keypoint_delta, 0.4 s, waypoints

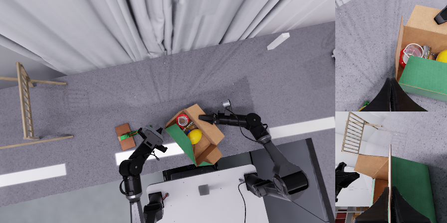R 164 753 32, -96 25 9, 27 93 25, 3. L -35 712 -30, 43 71 57, 80 0 -61, 0. Camera 867, 0 100 8, 100 0 0

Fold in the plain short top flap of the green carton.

R499505498500504494497496491 L511511545512487505513488506
